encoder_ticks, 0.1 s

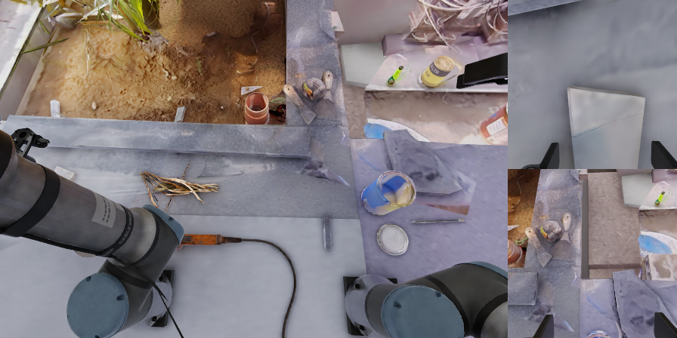R joints -73 -53 -112 -76 83 15, 374 -363 432, 48 2 -88, 0 -100 -2, 88. L joints -25 -102 -128 -40 90 77, 308 648 25, -1 0 -100, -21 -98 1, 82. Camera 76 2 767, 37 3 -93, 4 -100 -1
1220,1443,770,1178,2989,2223,88,1762,884,595,1592,3074,2920,82

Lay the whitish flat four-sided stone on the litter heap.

1220,1443,770,1178,2989,2223,88,1761,861,588,1622,3074,2919,82
